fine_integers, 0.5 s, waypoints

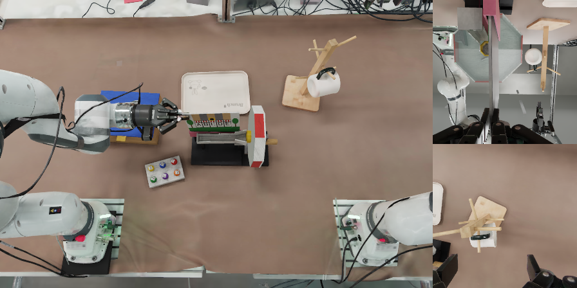R 573 -434 470, 1 5 -100, 19 -98 -4, 86. L 329 142 256, -2 -100 1, 100 -2 -2, 4. Camera -43 27 1046, 32 1 -95, 0 -100 -1
57284,-43431,47022,-30808,-3015,-186,8560,32890,14234,25577,12104,12114,-12468,426

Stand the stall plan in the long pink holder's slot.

57284,-43431,47029,-30808,-3015,-187,8560,32689,13391,25124,12352,12071,-12490,0
